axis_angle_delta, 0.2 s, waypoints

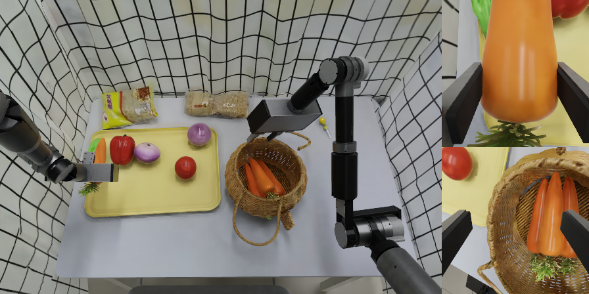R 533 -114 222, 4 37 -93, 28 -90 -34, 56. L 475 347 127, 40 14 -90, 5 -99 -14, 39. Camera 79 -8 981, 49 0 -87, 0 -100 0

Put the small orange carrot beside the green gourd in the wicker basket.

right position: 4.6 1.0 5.0; rotation: 0.97 0.07 -0.25 15.9; gripper: 5.7
left rotation: 0.23 -0.95 -0.19 0.1; gripper: 2.2
